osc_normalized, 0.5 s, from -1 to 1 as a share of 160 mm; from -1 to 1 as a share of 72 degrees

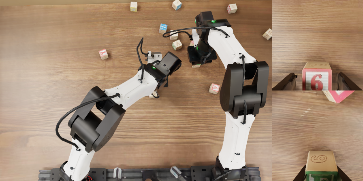R 442 -214 23, -1 0 -100, 8 -100 0, 29. L 378 -28 28, 41 1 -91, 1 -100 -1, 45. Camera 41 26 898, 31 1 -95, -2 -100 -2

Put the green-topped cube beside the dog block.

[0.000, 0.000, 0.000, 0.000, 0.000, 0.000, 1.00, 0.298, -0.067, 0.341, -0.053, -0.068, -0.080, -0.01]
